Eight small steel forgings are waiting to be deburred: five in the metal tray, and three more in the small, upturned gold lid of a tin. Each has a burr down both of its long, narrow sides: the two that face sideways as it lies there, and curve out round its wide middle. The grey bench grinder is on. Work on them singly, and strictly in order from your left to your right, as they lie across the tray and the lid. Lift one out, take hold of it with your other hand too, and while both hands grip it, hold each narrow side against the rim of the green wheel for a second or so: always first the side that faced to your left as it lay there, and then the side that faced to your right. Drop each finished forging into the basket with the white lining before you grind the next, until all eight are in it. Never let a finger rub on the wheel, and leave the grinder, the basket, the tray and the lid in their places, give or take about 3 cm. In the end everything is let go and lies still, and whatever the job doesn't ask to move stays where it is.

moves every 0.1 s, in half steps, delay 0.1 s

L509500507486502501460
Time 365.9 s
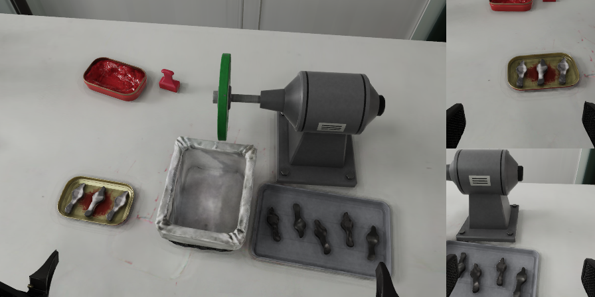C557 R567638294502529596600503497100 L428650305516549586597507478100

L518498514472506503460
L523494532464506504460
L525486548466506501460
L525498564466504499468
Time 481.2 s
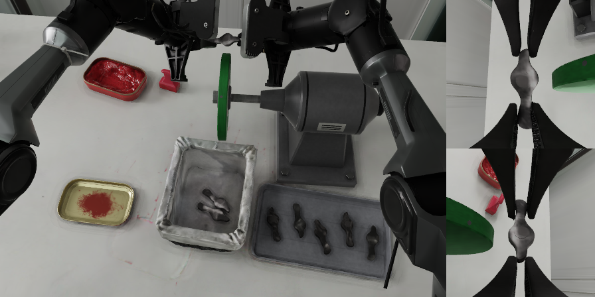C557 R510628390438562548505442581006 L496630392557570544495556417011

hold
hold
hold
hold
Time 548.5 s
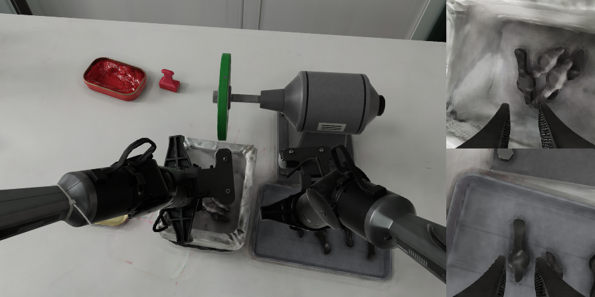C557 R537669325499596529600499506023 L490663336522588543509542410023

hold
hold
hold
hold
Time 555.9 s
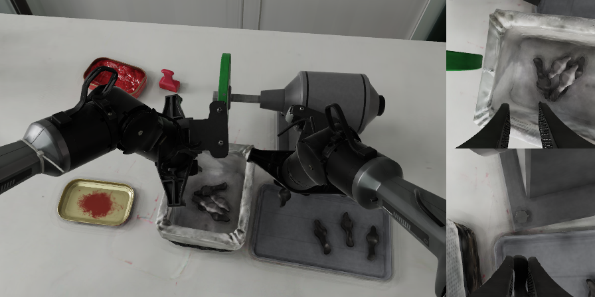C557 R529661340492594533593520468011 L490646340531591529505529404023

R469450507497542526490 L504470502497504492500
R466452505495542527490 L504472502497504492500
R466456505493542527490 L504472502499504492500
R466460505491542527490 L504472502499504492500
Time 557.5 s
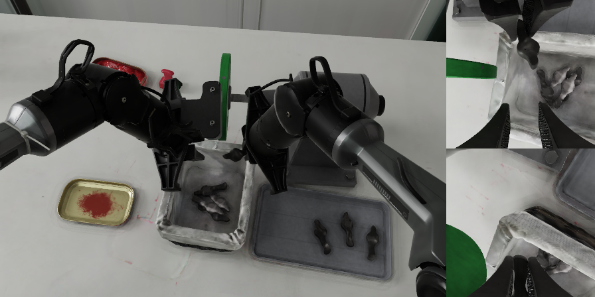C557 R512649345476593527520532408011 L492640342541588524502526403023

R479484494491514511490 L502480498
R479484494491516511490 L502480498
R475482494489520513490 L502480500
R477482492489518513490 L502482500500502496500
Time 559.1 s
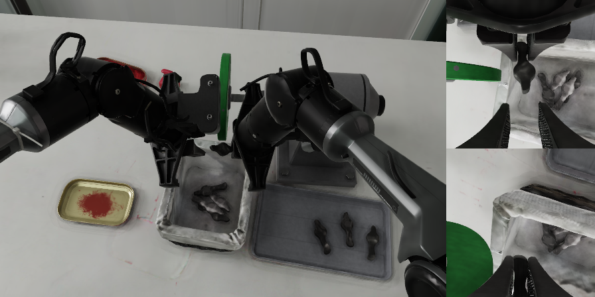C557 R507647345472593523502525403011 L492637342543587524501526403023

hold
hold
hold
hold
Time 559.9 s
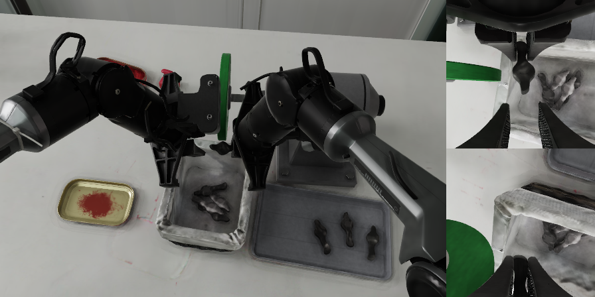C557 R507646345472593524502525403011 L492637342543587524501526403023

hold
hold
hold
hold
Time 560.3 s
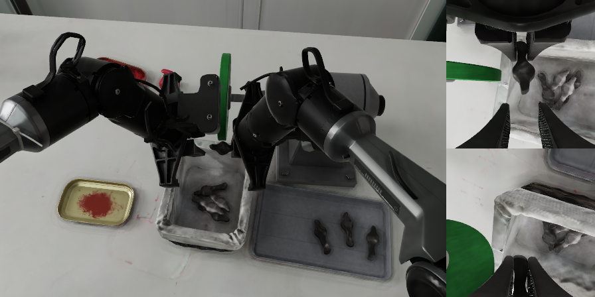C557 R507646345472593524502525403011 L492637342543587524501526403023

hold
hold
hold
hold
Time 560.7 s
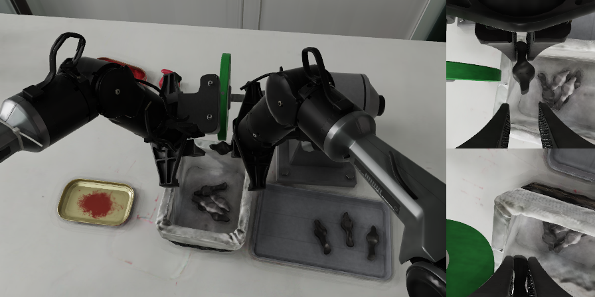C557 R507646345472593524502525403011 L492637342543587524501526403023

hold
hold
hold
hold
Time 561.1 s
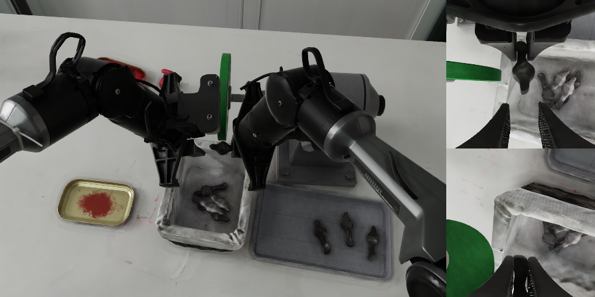C557 R507646345472593524502525403011 L492637342543587524501526403023

hold
hold
hold
hold
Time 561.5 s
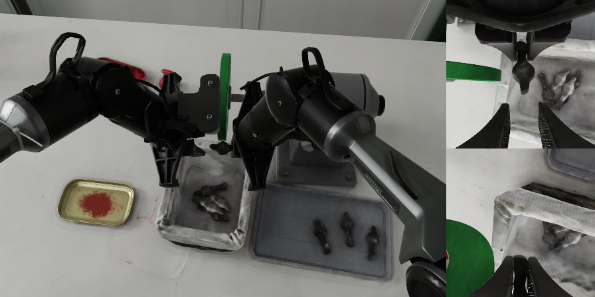C557 R507646345472593524502525403011 L492637342543587524501526403023

hold
hold
hold
hold
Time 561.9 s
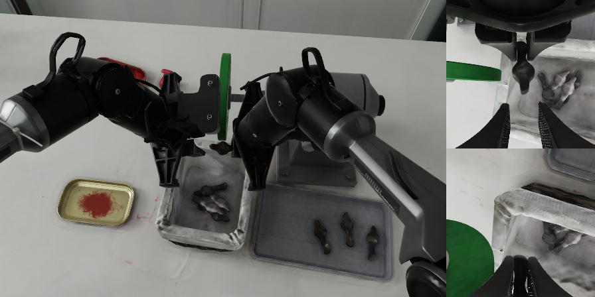C557 R507646345472593524502525403011 L492637342543587524501526403023

hold
hold
hold
hold
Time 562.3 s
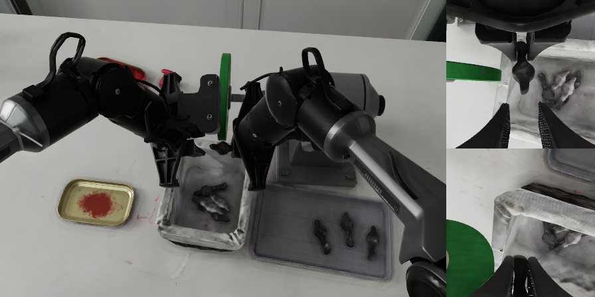C557 R507646345472593524502525403011 L492637342543587524501526403023

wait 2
L510512503502498496500
L519522506503496494500
L519524506503496494500
L519526508503496494500
L521528506504498496500
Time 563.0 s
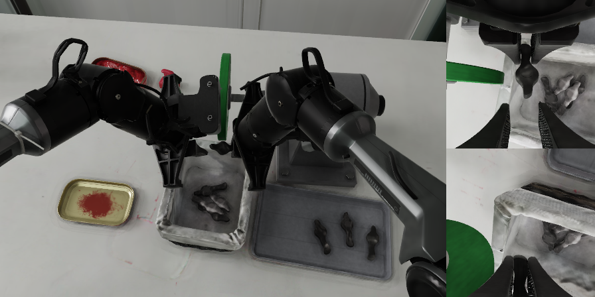C557 R507646345472593524502525403011 L493638343545585526504527404023

L519528504502498496500
L514524503
L510518501
L508514499
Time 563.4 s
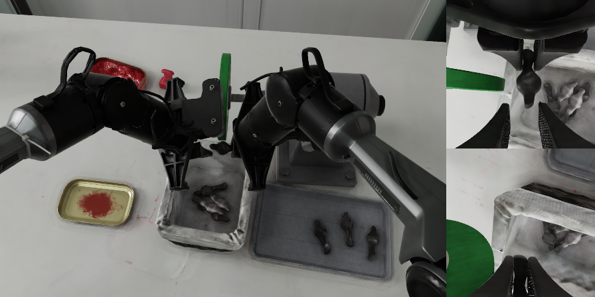C557 R507646345472593524502525403011 L495640344547584528506528404023

L508514499
L508514499500500502477
L506512497500500502477
L502508500500500502490
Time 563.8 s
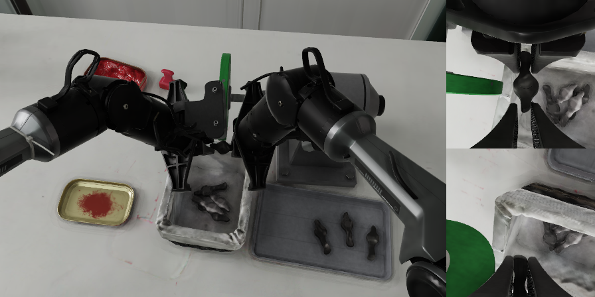C557 R507646345472593524502526403011 L496641343547584528506528404009

L500506502500500502493
L500504502500500502493
L500504502500500502493
R496496504498500502490 L499502506
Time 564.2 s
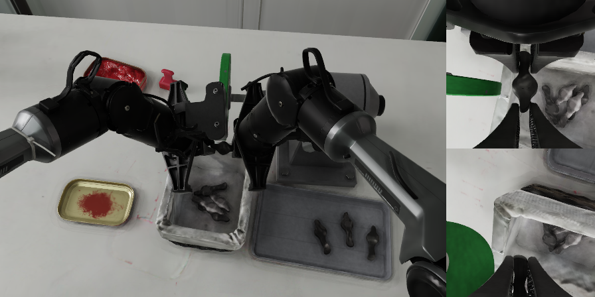C557 R508646345472593524502525403011 L496642343547584528506528404008

R495496511498502504490 L497500512498502504494
R495494513498502504490 L497498514498504504493
R493492511497502506490 L493496515497504506494
R489492511497502506490 L491496513497504506494
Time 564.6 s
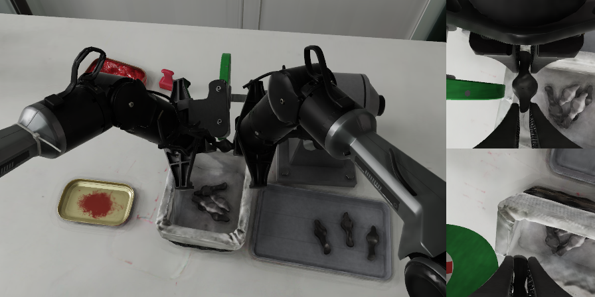C557 R508647346472593524500525403011 L496642345546585527505528404008

R489494507497502506491 L493496509496504504494
R490494503 L492498505
R492494501 L494500503
R492494501 L494498503
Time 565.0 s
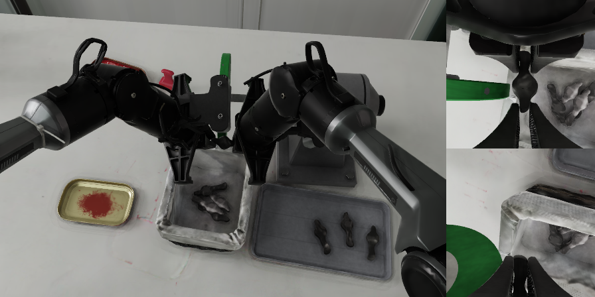C557 R508646347471593523499524403011 L496642346545586526503527404008

R492494501 L496498500
R492494501 L496498500
R494494501
R494494501
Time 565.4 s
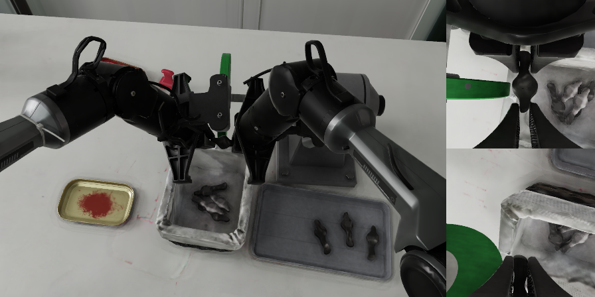C557 R507646347470593523499523403011 L496641346545586525503527404008

R496496500
R498496500
hold
hold
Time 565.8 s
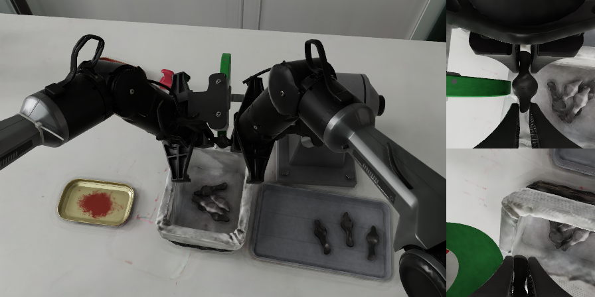C557 R507646347470593522498523403011 L495641346545586525503527404008

hold
hold
hold
hold
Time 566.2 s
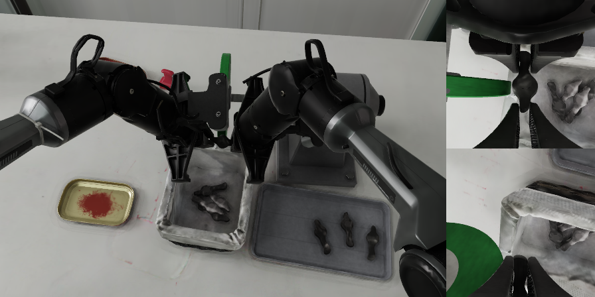C557 R507646347470593522498523403011 L495641346545586525502527404008

hold
hold
hold
hold
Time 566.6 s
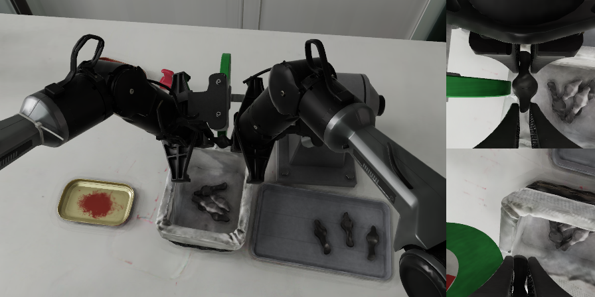C557 R507646347470593522498523403011 L495641346545586525502527404008

hold
hold
hold
R496492502 L496494502
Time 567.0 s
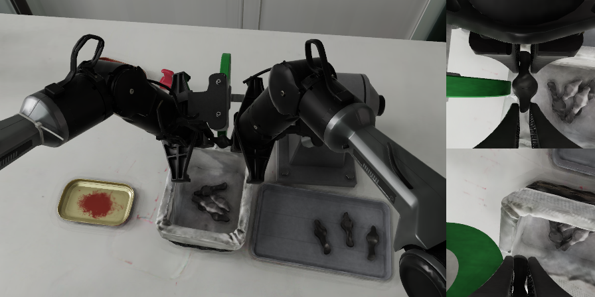C557 R507646347470593522498523403011 L495641346545586525502527404008

R495484507 L495486507
R495486509 L497488508
R497492510 L499494510
R497498508 L499500508
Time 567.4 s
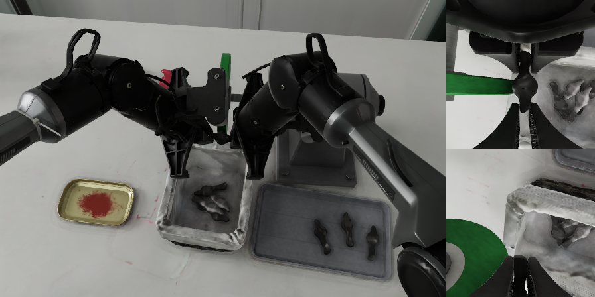C557 R507644348469593522499523403011 L495639347545586525502527404008

R499502506 L501502506
R498502504 L500504502
R498502504 L500504502
R498502504 L500502504
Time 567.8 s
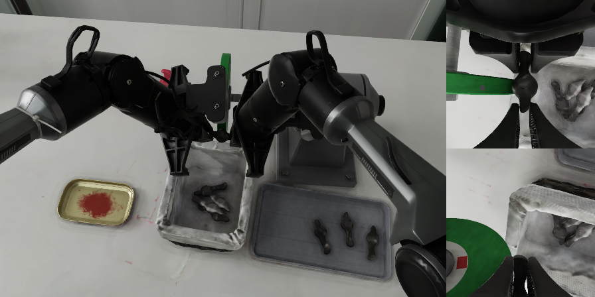C557 R507644349469593522499523403011 L495639348545586525502526404008

R498500504 L500502504
R498500504 L500502504
R499500506
R499498506
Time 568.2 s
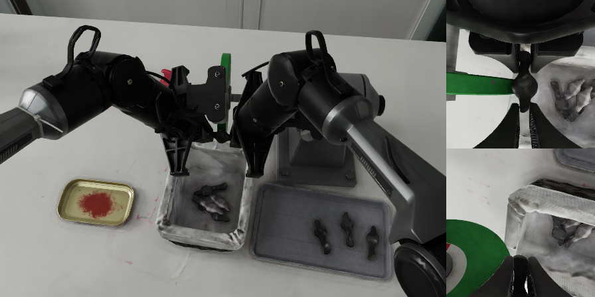C557 R507645349469593521499522402011 L495640348545586524502526403008

R499496506 L500498504
R499496506 L500496504
R499496506 L500496504
R499496506 L502496504
R499496506 L502496504
R499496506 L500498504
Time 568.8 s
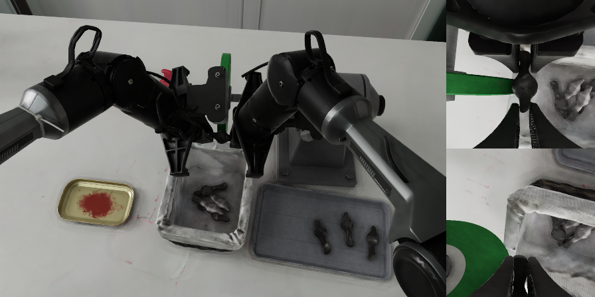C557 R507645349470593521499521402011 L495640348544586524502525403008

R499496506 L500498504
R499498494 L501498492
R498498482 L500498480
R497484474506500501491 L497486474506498499494
R497468466510500499491 L496472464510498499494
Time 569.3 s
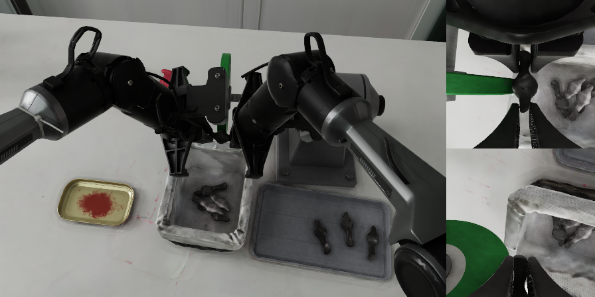C557 R507645349470592523498523403011 L495639348544586525501527404008

R499446470514500499491 L499448468512498499494
R500430478516500498491 L500434476514498499494
R500420502518500498490 L500424500518498498494
R500414522522500496490 L500418522520498498494
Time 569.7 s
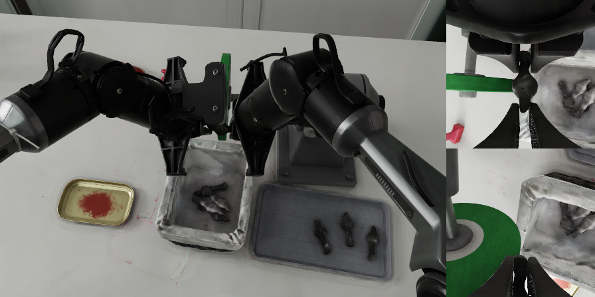C557 R507635348470589533499535406011 L495630347545582535502538408008

R502420542522500496490 L502424540520500498494
R501430552520500496490 L503436552520500498494
R500454560518498496490 L502458560516500498494
R501476566514498497490 L505478566514498499494
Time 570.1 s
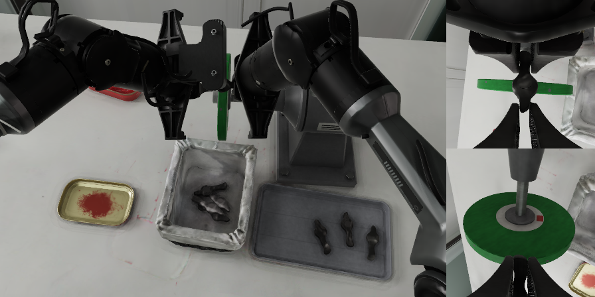C557 R507619358472583549499550414011 L495615356547574548502554416008

R501492552510498497490 L505494552510498499494
R502502556510498497490 L506506556510498499494
R503508564512500497490 L507510564512500499494
R502510558510500497490 L506514558510500501494
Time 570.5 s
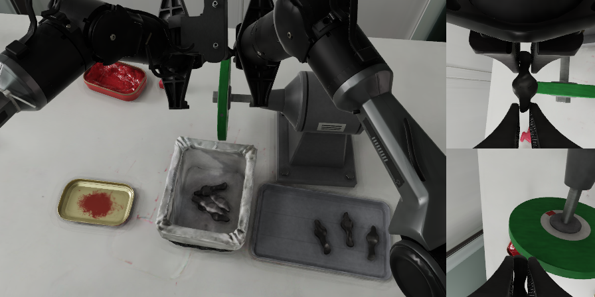C557 R508615370472578557499559419011 L496611367547568556503562422008

R502520556510500497490 L506524558510500501494
R503528550510500497490 L507530552510500499494
R501530544508500497490 L505532546508502499494
R499534534506498497490 L504536536506502499494
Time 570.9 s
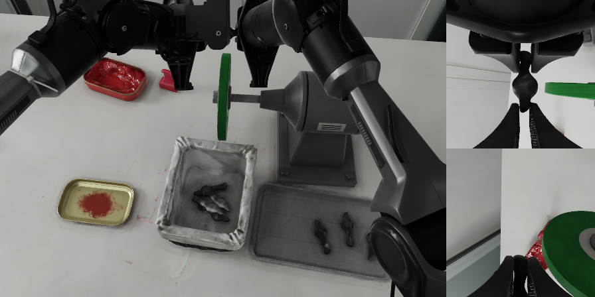C557 R509616381473572564499566425011 L497613378548563562503569428008

R498534524504498498490 L503536526504500500494
R500532518504498498490 L504534520502500500494
R499534510502498496490 L503534512500500500494
R496534502 L501534506
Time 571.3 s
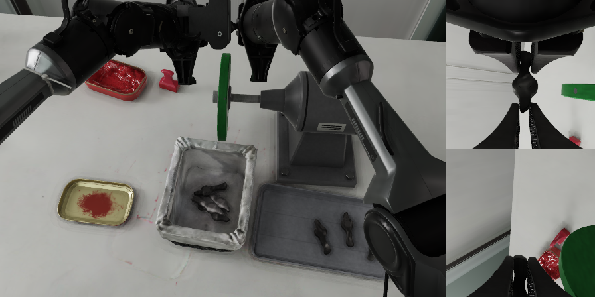C557 R509619387473568568499571429011 L497615384548558565503574433008

R496536498498498496490 L500536500496500500494
R495538494 L500540498
R495542494 L500542496494500499494
R497540494498498496490 L502540496496500498494
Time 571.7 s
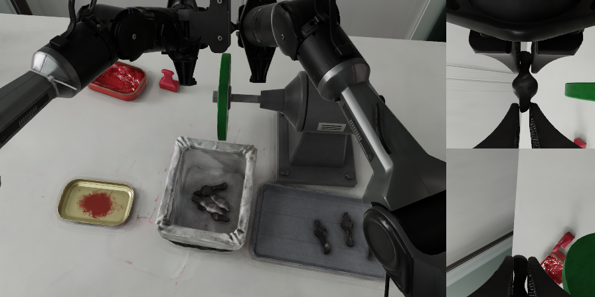C557 R509621389473566570499572431011 L497618386549557567502575434008

R497534492 L499536494
R497528490496498496490 L501530492494500501494
R499520488494498497490 L501520490492500501494
R499518486494498497490 L501518490492500501494
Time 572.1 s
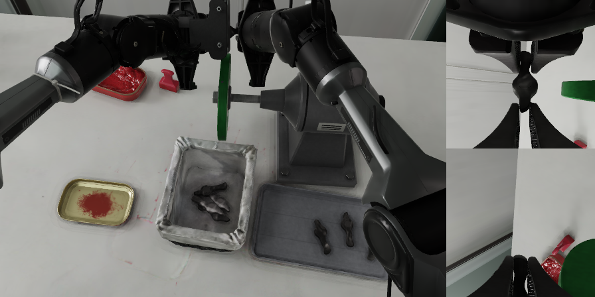C557 R509623390473566570499573432011 L497620387549556567503576435008

R499518486494498497490 L501518490492500499494
R499518486494498497490 L501518490492500499494
R499516488494498497490 L501518490492500501494
R497512490496498496490 L501512492494500501494
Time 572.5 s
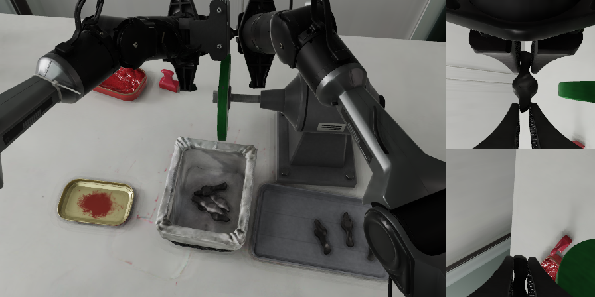C557 R509624389473566570499572431011 L497621386549556567503576435008

R497508492 L499508494
R497506492 L500508496
R497504494 L500504496
R498502496
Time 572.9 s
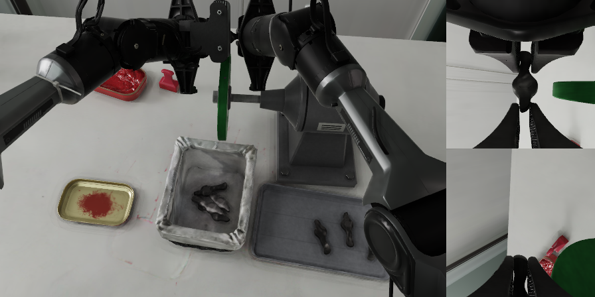C557 R509625389473567569499571430011 L497622385549558566503574433008

hold
hold
hold
hold
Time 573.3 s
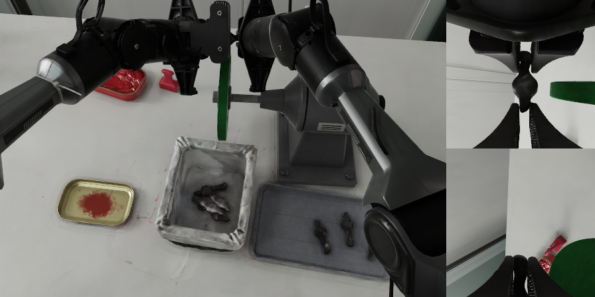C557 R509626388473568568500571429011 L497623385549558565503574432008

hold
hold
hold
hold
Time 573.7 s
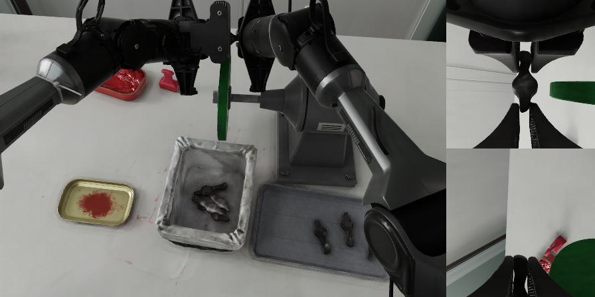C557 R509626388473568568500571429011 L497623385549558565503574432008

hold
hold
hold
hold
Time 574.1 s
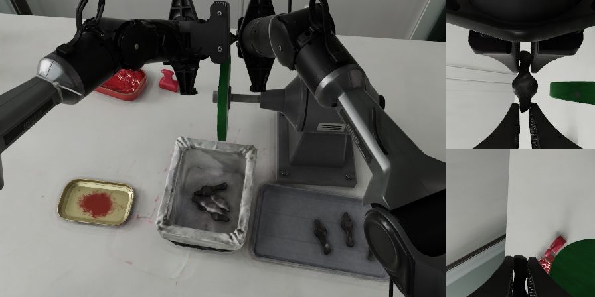C557 R509626388473568568500571430011 L497623385549558565503574432008

hold
hold
hold
hold
